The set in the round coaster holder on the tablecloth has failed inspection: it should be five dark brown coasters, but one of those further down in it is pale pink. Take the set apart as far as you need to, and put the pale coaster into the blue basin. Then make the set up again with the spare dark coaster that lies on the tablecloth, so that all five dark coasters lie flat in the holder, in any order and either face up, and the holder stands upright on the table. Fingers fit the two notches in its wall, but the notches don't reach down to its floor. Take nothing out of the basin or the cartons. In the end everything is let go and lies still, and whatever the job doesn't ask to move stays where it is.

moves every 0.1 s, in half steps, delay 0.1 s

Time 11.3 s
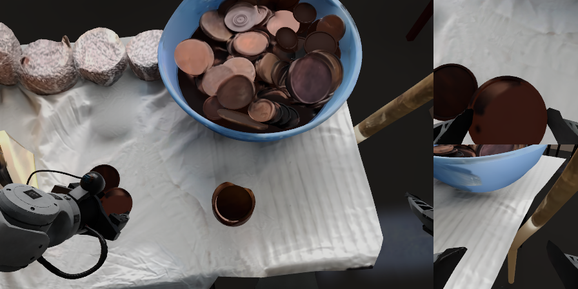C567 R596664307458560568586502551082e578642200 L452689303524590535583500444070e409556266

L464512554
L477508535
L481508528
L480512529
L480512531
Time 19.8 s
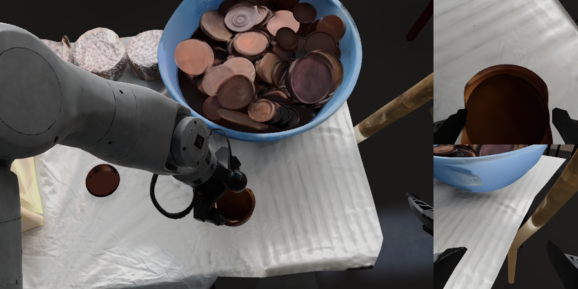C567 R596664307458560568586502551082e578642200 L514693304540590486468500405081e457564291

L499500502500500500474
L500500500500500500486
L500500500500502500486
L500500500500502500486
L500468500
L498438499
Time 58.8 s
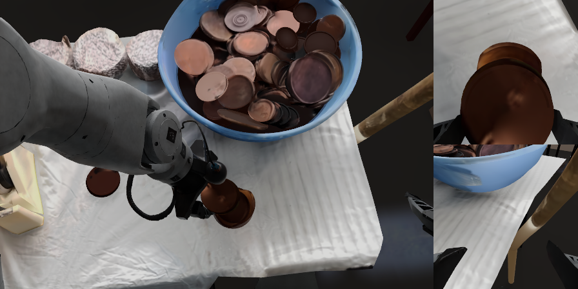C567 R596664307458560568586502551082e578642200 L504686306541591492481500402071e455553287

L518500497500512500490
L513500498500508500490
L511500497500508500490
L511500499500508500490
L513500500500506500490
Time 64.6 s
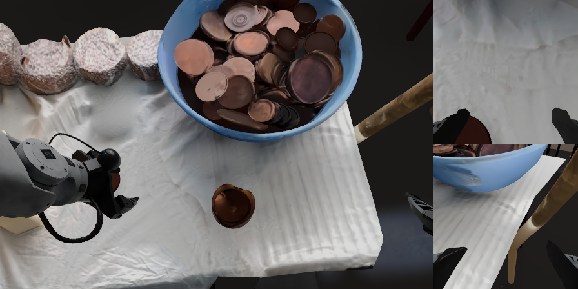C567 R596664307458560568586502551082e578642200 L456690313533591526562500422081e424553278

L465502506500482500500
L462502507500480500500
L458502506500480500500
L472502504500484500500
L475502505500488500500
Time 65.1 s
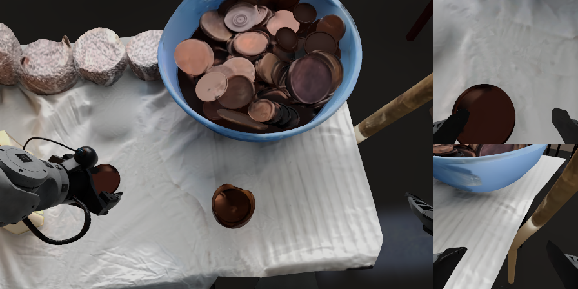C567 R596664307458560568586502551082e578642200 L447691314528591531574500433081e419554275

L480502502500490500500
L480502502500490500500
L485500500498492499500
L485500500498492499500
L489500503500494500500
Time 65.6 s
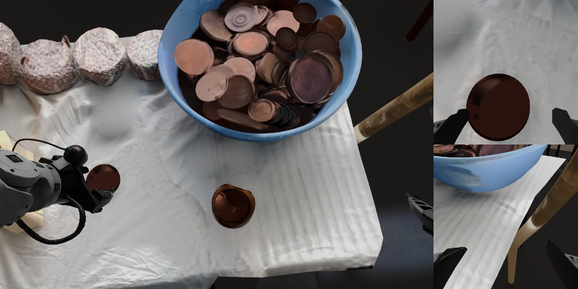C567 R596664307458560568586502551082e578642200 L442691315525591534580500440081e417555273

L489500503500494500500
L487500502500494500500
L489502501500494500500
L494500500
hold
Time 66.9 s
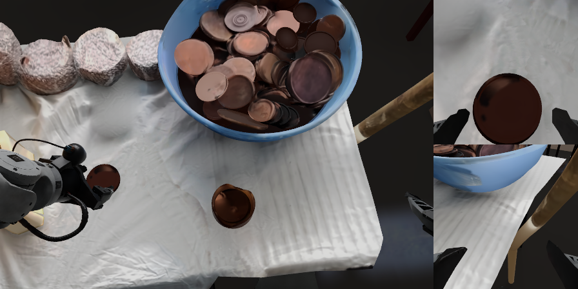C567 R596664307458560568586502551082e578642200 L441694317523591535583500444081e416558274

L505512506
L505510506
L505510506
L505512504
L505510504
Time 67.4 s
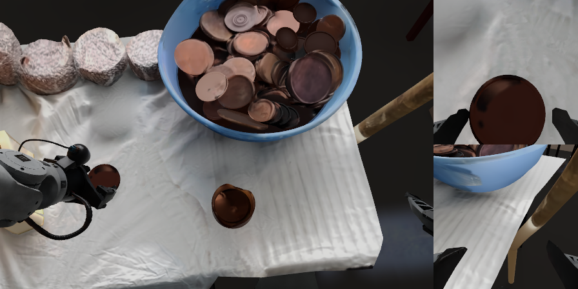C567 R596664307458560568586502551082e578642200 L441697318523591535583500444081e417561276

L505506504
L503502503
L503502503
hold
hold
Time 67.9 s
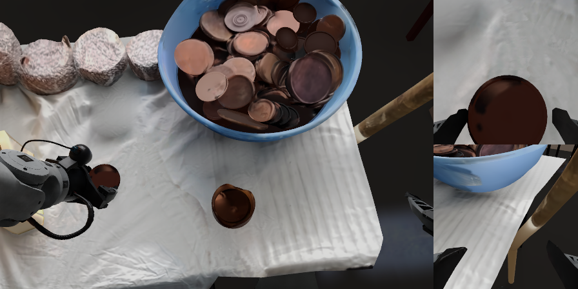C567 R596664307458560568586502551082e578642200 L442698319523591535583500444081e417562277

hold
hold
hold
L500500500500500500474
L500500500500500500474
L500500500500500500486
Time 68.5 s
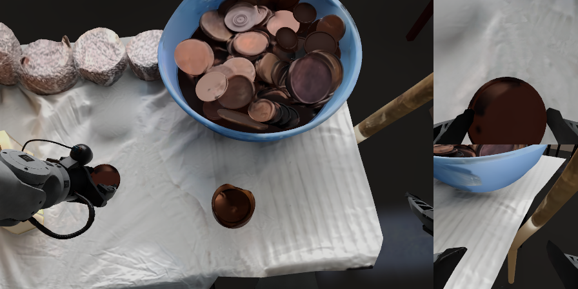C567 R596664307458560568586502551082e578642200 L442699319523591535583500444070e417562277

L500500500500500500486
L500500500500500500486
L500484500
L503468499
L523452494
L543444490
L560452489500510500490
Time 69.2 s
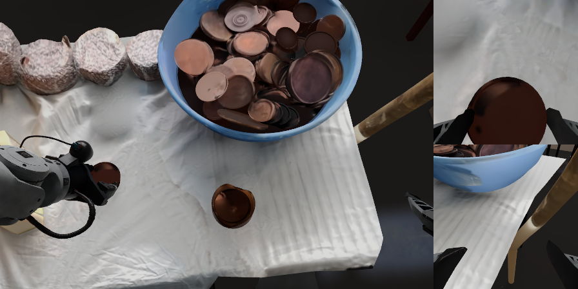C567 R596664307458560568586502551082e578642200 L443693318523591535583500444070e418557275

L566466491501518498490
L562482488500528500490
L559494487500536500490
L561498486500538500490
L563500486500538500490
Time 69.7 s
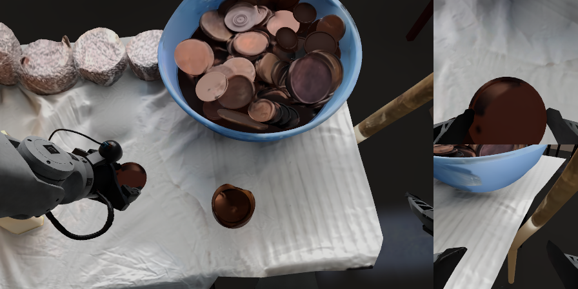C567 R596664307458560568586502551082e578642200 L461686315531590529569500427070e425551276

L565500485500538500490
L565502487500538500490
L565502485500538500490
L565500485500538500490
L565500485499538502490
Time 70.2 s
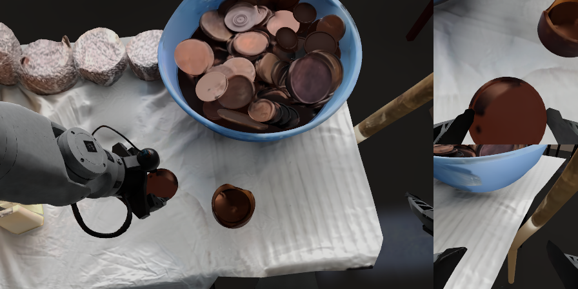C567 R596664307458560568586502551082e578642200 L478686311539590517540500408070e434551281

L565500487499538502490
L564502484500540500490
L563502486500538500490
L563502486500538500490
L563500486500538500490
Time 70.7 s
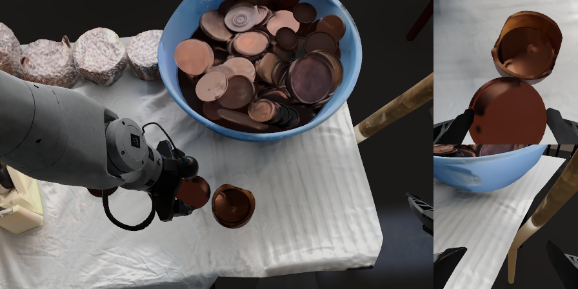C567 R596664307458560568586502551082e578642200 L494686308543590502506500400070e445552285

L538500491500522500490
L533500494500518500490
L534502492499522502490
L538500491500522500490
L525502493500514500490
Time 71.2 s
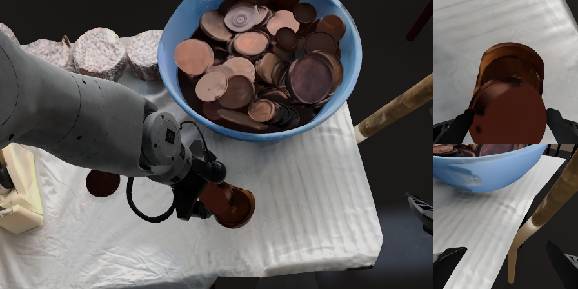C567 R596664307458560568586502551082e578642200 L504686306542591494485500401070e453554287

L518502495500512500490
L516500495500512500490
L516500495500510500490
L512500495500508500490
L511500497500506500490
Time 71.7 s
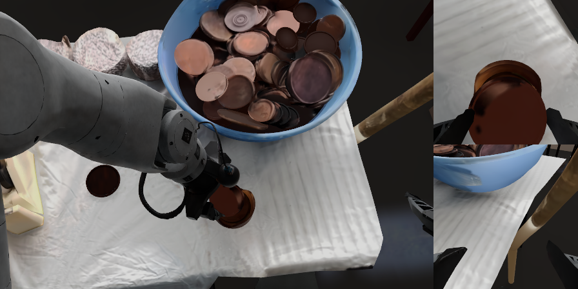C567 R596664307458560568586502551082e578642200 L510686304541590489474500403070e457555288

L509500497499506502490
L509500497499508502490
L509502499500508500490
L507502498
hold
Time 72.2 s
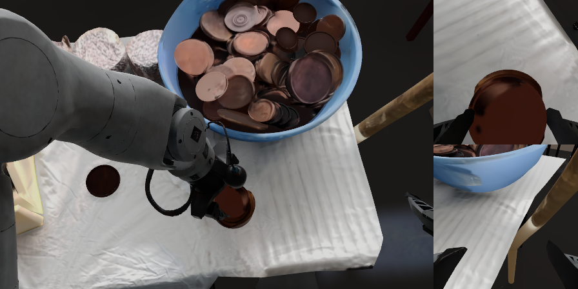C567 R596664307458560568586502551082e578642200 L513686304540590486468500405070e460556288

hold
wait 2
L498512499
L498522499
L498524499
L498514499
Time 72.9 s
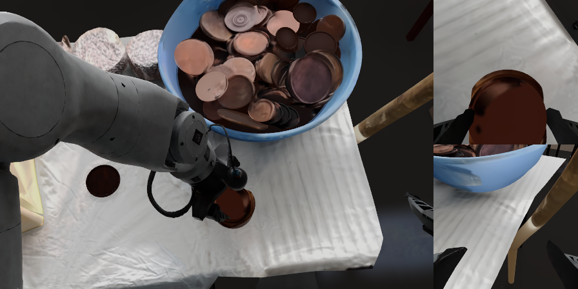C567 R596664307458560568586502551082e578642200 L513689304540590486468500405070e460558289

L497510501
L497512501
L497512501
L498512499
L497512501
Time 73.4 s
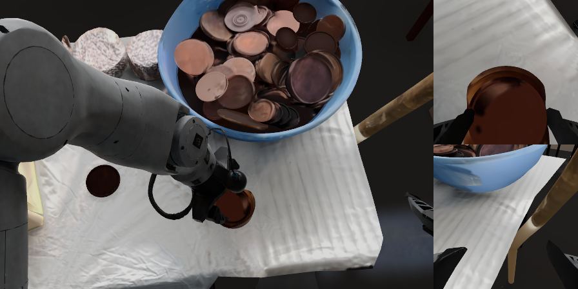C567 R596664307458560568586502551082e578642200 L513691303540590486468500405070e461560290

L497512501
L499508502
L499504502
hold
hold
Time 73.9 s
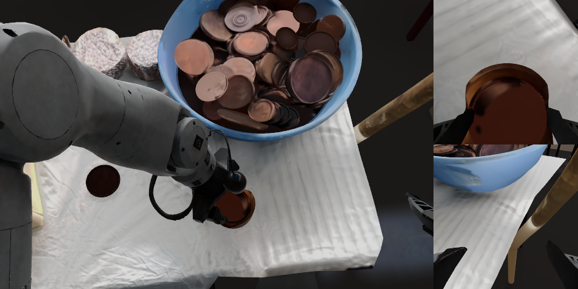C567 R596664307458560568586502551082e578642200 L513693304540590486468500405070e461562291

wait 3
L498502499500500500514
L498502499500500500513
L498500499499500502509
hold
hold
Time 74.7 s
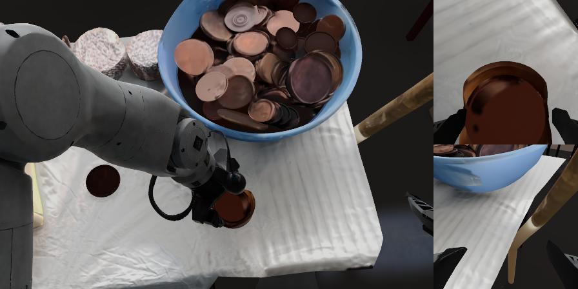C567 R596664307458560568586502551082e578642200 L513694303540591486467499405081e461562291

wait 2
L500480500
L500460500
L492458504503498499500
L484464505503496499500
L460482506500480500500
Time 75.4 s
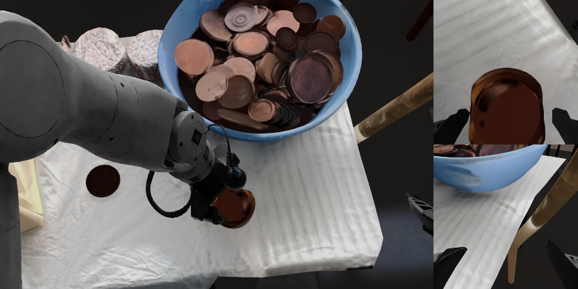C567 R596664307458560568586502551082e578642200 L512687304540591487468500405081e459557289

L440498511500466500500
L426508508499464502500
L426508508497464501500
L426506510498464499500
L426506510500464500500
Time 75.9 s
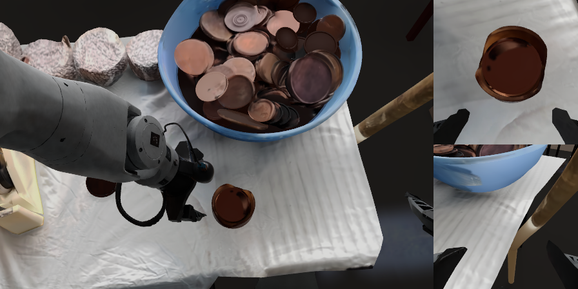C567 R596664307458560568586502551082e578642200 L497687307542591499496500400081e449553286

L429508507500464500500
L431508508498466499500
L429508507498466499500
L428506509500464500500
L429506507500464500500
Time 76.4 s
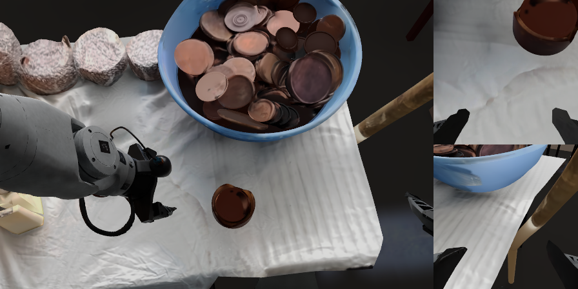C567 R596664307458560568586502551082e578642200 L479689310540591512528500404081e436553283

L430506510500464500500
L428508509500464500500
L429508507500466500500
L429508507498466499500
L430506510501466498500e453508475
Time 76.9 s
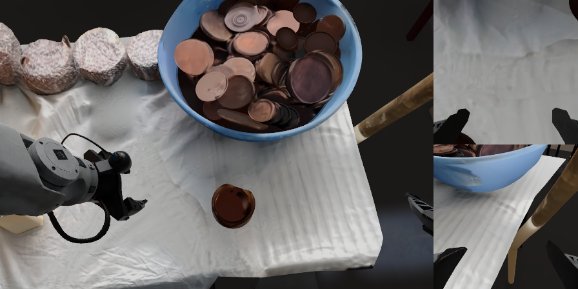C567 R596664307458560568586502551082e578642200 L462690312535591523554501416081e427554279

L456504507500478500500e468506482
L463504503500480500500
L460504506501480498500
L456504505500480500500
L474502504500486500500
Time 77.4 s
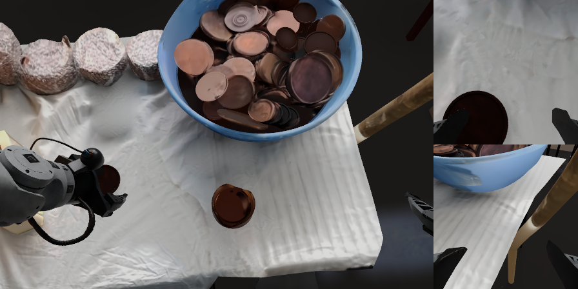C567 R596664307458560568586502551082e578642200 L450692314530591530571500430081e419556275

L479502502500490500500
L474504502500488500500
L474504502500488500500
L481502500500492500500
L485502500500494500500
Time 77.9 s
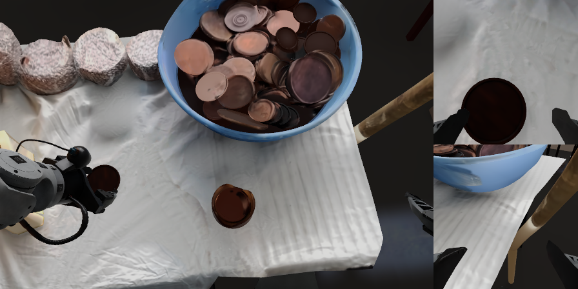C567 R596664307458560568586502551082e578642200 L443692315526590534579500439081e416556273

L487502502500494500500
L487502502500494500500
L485502500500494500500
L485502500499494502500
L489502501
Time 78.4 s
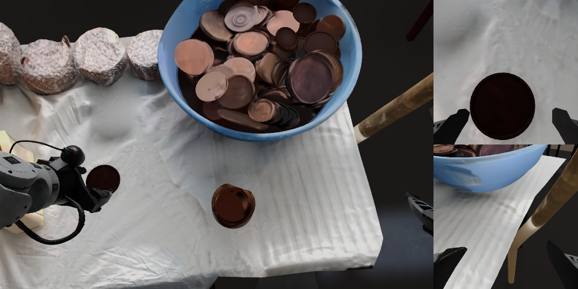C567 R596664307458560568586502551082e578642200 L440692316525590535582500443081e414557272

L496502501
L496500499
hold
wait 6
L505512504
L506522508
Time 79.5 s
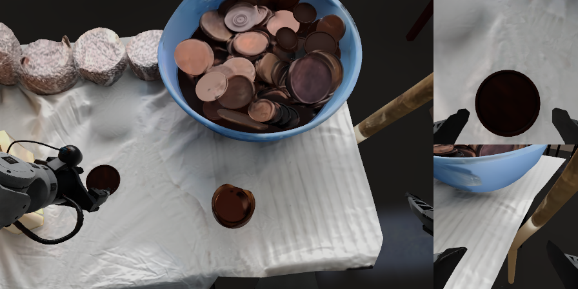C567 R596664307458560568586502551082e578642200 L439693316523591535583500444081e414557272

L508524509
L508520509
L508516509
L506512508
L505510506
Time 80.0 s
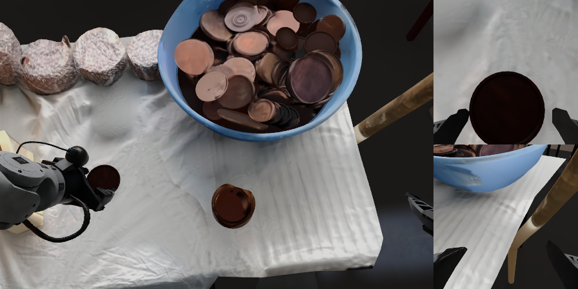C567 R596664307458560568586502551082e578642200 L440698317523591535583500444081e415561275

L505510506
L504510508
L506510508
L505506506
L503502503
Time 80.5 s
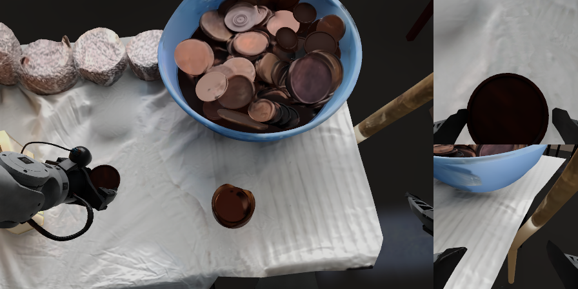C567 R596664307458560568586502551082e578642200 L441700318523591535583500444081e415564276

L503500503
L503500503
hold
hold
hold
L499500502500498500474
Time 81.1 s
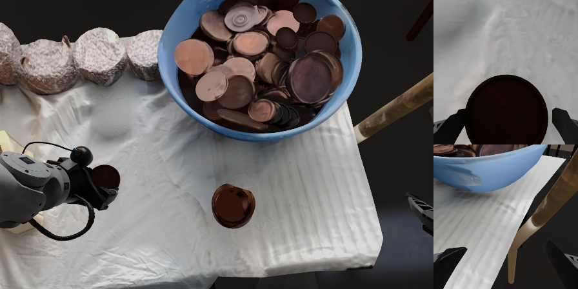C567 R596664307458560568586502551082e578642200 L441700318523591535583500444081e416564276

L500500500500498500474
L500500500500500500486
L501500498498500499488
L501500498498500499488
L498500499500500500488
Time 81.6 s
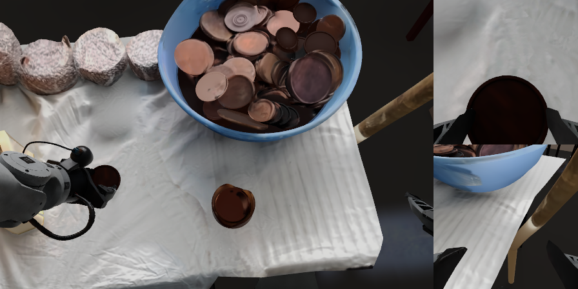C567 R596664307458560568586502551082e578642200 L442700319524591535583500444069e416563276

L500484500
L500468500
L521450498
L542442494
L559448493
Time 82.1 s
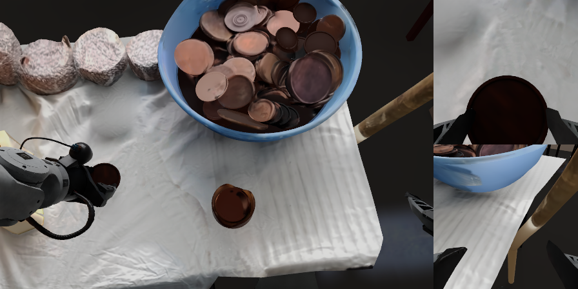C567 R596664307458560568586502551082e578642200 L444693317523591535583500444069e416558274

L563456492
L557474491501518498490
L549486492501532498490
L549494492500536500490
L559496491502538501490
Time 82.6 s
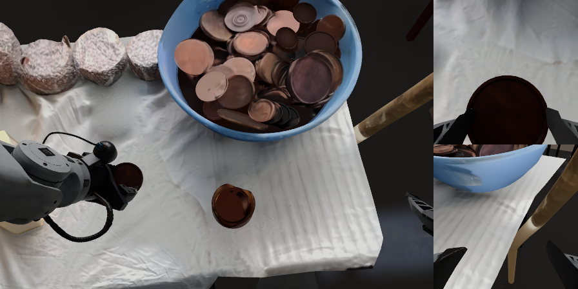C567 R596664307458560568586502551082e578642200 L458686315529591531574499433069e421552275

L564500489500538500490
L565502485500538500490
L562500488500538500490
L565500487500538500490
L564500489500536500490
